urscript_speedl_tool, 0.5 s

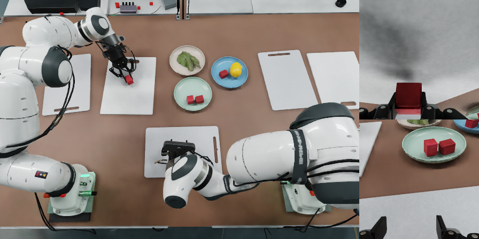R -12 963 254, 3 67 74, 100 3 -8, 67. L -281 991 609, 37 68 -63, 87 -2 48, 32. Camera 1038, -1 93 36, 100 1 0

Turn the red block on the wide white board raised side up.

speedl(in_tool([0.069, 0.032, 0.042, 0.39, -0.44, -0.41]), a=5) # right
rq_move(61) # right
speedl(in_tool([-0.003, -0.001, 0.002, 0.00, 0.68, -0.01]), a=5) # left
rq_move(255) # left
